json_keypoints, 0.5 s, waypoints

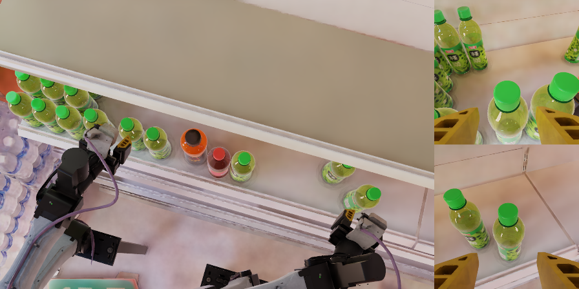R 239 -453 249, 82 -26 -51, -31 -95 -1, 50. L 282 175 227, 88 -22 -43, -24 -97 0, 49. Camera 56 -145 1495, 21 6 -98, 28 -96 0
{"right": {"points": [140.7, -421.6, 309.6, 249.9, -419.7, 248.9, 228.4, -486.0, 248.2]}, "left": {"points": [176.1, 201.3, 277.8, 273.5, 142.0, 226.8, 289.7, 208.7, 226.5]}}

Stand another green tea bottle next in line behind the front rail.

{"right": {"points": [140.6, -421.7, 309.6, 249.8, -419.8, 248.9, 228.3, -486.2, 248.2]}, "left": {"points": [214.7, 191.8, 252.5, 311.5, 131.6, 201.3, 328.3, 199.2, 201.0]}}
